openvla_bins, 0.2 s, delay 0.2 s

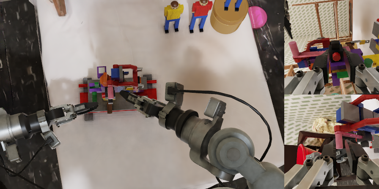R -40 0 1104, -75 -36 55, 53 16 83, 18. L -125 29 1201, 95 -28 15, -9 22 97, 21. Camera 1359, 0 -24 -97

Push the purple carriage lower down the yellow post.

128 128 128 129 128 129 42 126 123 116 116 106 130 32
